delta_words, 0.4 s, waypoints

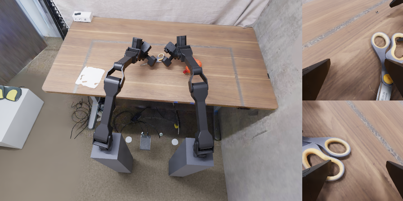R 138 873 833, -35 67 65, 65 -32 69, 86. L 3 874 824, 51 60 62, 73 9 -68, 86. Camera 908, 1 88 47, 100 -2 0

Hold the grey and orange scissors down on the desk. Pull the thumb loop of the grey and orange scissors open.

R down 1 tipaway 0 L right 1 down 8 near 1 tipaway 0 close 1
